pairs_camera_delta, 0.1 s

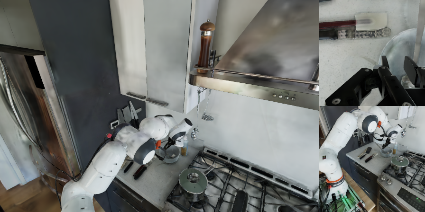R 46 340 1233, -44 68 59, 56 -31 77, 32. Camera 988, 0 -90 -44

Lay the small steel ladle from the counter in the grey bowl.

position x=-10 y=-1 z=-12 rotation rx=+1.9 ry=-0.2 rz=-0.7 grip=+1
